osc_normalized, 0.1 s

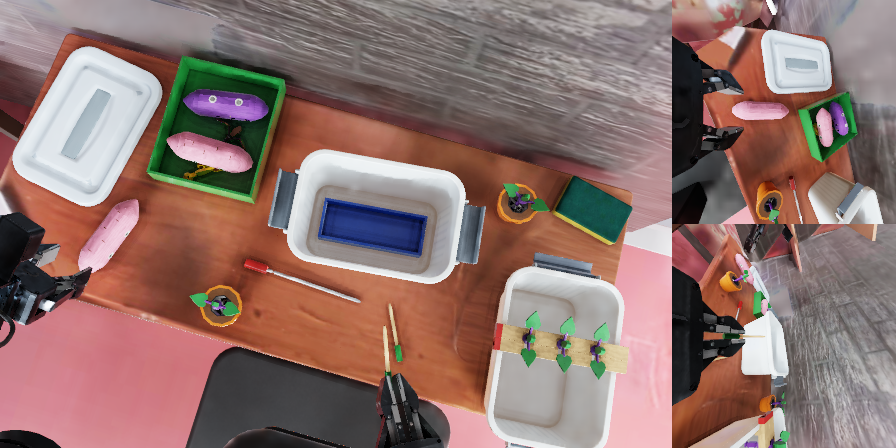R 163 -64 130, 87 47 -14, 43 -87 -25, 9. L 198 433 87, 48 -16 -86, -31 -95 0, 53. Camera 203 27 1049, 17 5 -99, 27 -96 0

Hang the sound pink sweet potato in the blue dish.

[0.000, 0.000, 0.000, 0.000, 0.000, 0.000, 1.00, 0.014, 0.002, -0.065, 0.000, 0.000, 0.000, -0.01]
